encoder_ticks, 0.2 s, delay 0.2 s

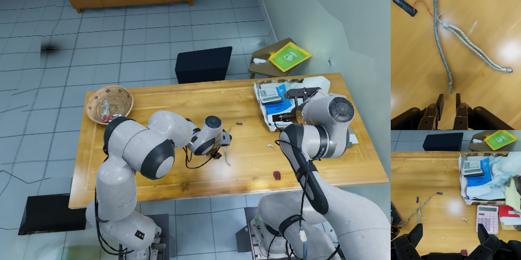R joints -2 -64 -9 -163 -5 128 -6, 351 -356 396, 48 1 -88, 1 -100 -1, 89. L joints -32 22 -12 -135 10 155 -4, 359 -53 37, -1 1 -100, -75 -66 0, 24. Camera -130 39 1227, 48 -2 -88, -7 -100 -2
2030,1322,1947,190,1989,3505,1979,89,1689,2297,1913,515,2161,3813,2001,24

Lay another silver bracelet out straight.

2030,1322,1947,190,1989,3505,1979,89,1673,2345,1929,545,2178,3833,1981,24
